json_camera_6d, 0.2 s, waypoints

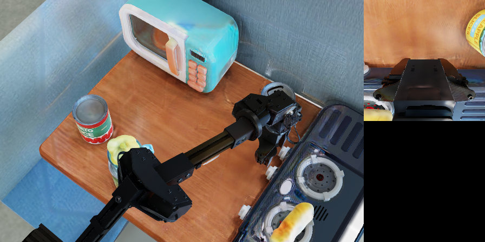R 167 54 888, 6 50 87, 58 -72 37, 41. Camera 859, 0 -47 -88
{"arm": {"position": [0.167, 0.054, 0.888], "rotation": [-0.812, -0.481, 0.330, 0.580, -0.723, 0.375], "gripper": 0.041}}

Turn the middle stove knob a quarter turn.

{"arm": {"position": [0.167, 0.054, 0.888], "rotation": [-0.812, -0.481, 0.330, 0.580, -0.723, 0.375], "gripper": 0.007}}
